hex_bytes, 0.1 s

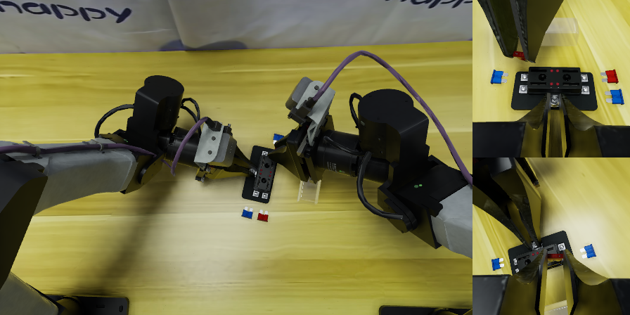R 55 538 142, -81 46 35, 49 20 85, 18. L 10 582 118, 95 22 -22, -23 -1 -97, 10. Camera 605, -2 97 23, 100 2 0

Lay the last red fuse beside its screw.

8018307F577E78B892FFF800800800800800800FFF
